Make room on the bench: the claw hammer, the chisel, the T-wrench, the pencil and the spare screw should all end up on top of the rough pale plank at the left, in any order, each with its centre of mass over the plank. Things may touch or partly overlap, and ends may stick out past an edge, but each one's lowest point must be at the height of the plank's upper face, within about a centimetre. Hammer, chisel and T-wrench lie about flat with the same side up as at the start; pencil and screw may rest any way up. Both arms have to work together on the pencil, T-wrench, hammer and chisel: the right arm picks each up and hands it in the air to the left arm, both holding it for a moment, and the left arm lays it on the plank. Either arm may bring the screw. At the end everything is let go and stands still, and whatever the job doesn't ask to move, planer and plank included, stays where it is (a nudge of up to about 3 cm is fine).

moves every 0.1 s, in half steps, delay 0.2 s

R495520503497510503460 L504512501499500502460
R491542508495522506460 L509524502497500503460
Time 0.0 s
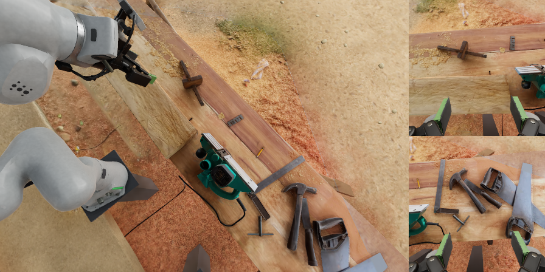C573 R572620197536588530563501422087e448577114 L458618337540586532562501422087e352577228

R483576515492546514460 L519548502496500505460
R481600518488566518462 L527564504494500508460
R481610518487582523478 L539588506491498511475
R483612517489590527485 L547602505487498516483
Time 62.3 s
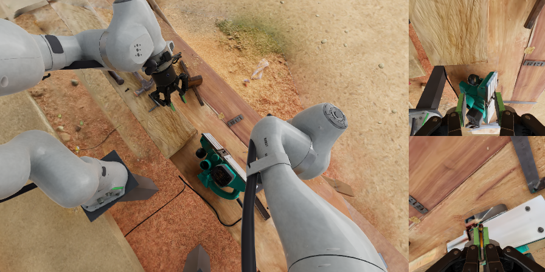C573 R544680289475597501493499400006e520563189 L479663326523592469578501562045e394550264

R433426436504590501494 L601460368506494499500
R429424435504590501494 L603460370504494498500
R429426435503580500494 L602462374503494500500
R431428436503570500494 L604462378
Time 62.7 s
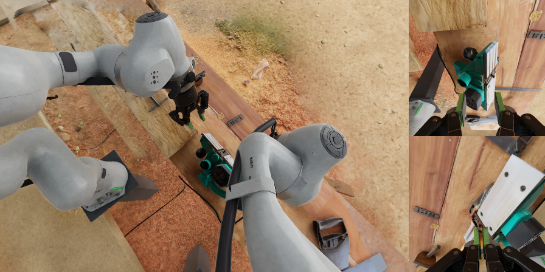C573 R536671282478597512448499415006e508555176 L496658305523593470578501562045e393550259

R440438447504548501494 L596470390
R451448455504530501494 L593478400
R469466472506516502494 L582496417
R479480485505510504494 L573508428
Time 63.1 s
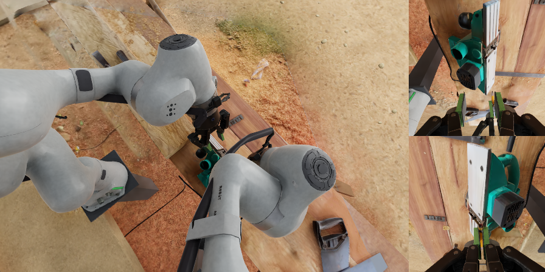C573 R528662274484597517426499433006e496551164 L510652287523593472578500563045e394551257

R485488496503506505494 L554532449
R489492501503504505494 L539550465
R489492504503502505494 L525554479
R489490504505502504494 L517550485
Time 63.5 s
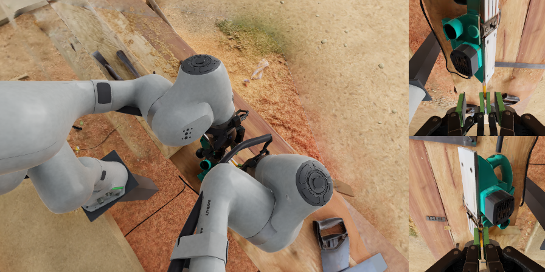C573 R526661272485597518424500435006e492550160 L519655279523593472578499563045e398550259

R492490504 L509532489
R493492502 L504518488
R497494500 L500506490
R498496499 L500500490
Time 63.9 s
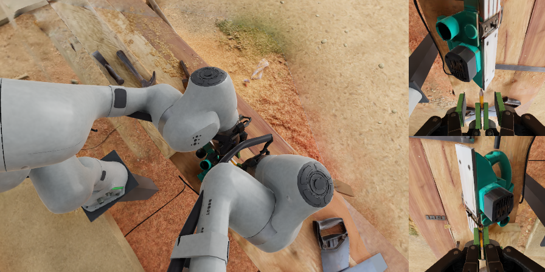C573 R525660272483597519423499437006e492550160 L521661278523593471577501563045e403550262

L500498490
L500498490
L499500492
L497500495
